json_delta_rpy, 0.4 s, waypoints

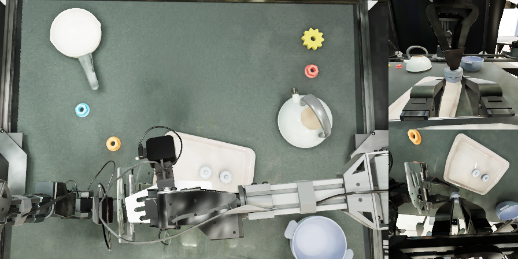R -54 39 128, -1 -1 -100, 18 -98 1, 8. L -56 41 95, 0 -100 8, -100 0 0, 24. Camera 7 17 856, 11 -3 -99, 0 -100 3

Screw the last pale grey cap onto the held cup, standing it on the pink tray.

{"right": {"position": {"x": -1.0, "y": -0.9, "z": -0.1}, "rotation": {"roll": 0.0, "pitch": 0.0, "yaw": -0.8}, "grip": 0.00}, "left": {"rotation": {"roll": 0.0, "pitch": 0.0, "yaw": 0.1}, "grip": 0.99}}
